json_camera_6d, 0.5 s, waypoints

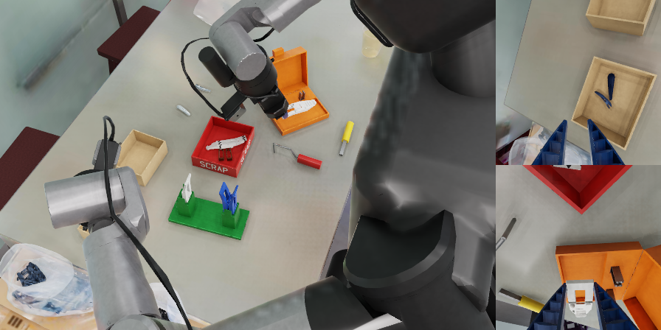R 81 -130 1154, 36 36 86, -43 -75 49, 27. L -305 81 937, -34 10 94, 92 25 30, 20. Camera 937, 0 -57 -82
{"right": {"position": [0.081, -0.130, 1.154], "rotation": [-0.825, 0.552, 0.118, -0.433, -0.753, 0.494], "gripper": 0.027}, "left": {"position": [-0.305, 0.081, 0.937], "rotation": [0.199, -0.964, 0.179, 0.920, 0.246, 0.303], "gripper": 0.020}}

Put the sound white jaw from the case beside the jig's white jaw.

{"right": {"position": [0.035, -0.122, 1.092], "rotation": [-0.920, 0.351, -0.172, -0.391, -0.823, 0.412], "gripper": 0.000}, "left": {"position": [-0.319, 0.093, 0.894], "rotation": [0.018, -0.996, 0.086, 0.928, 0.048, 0.370], "gripper": 0.021}}
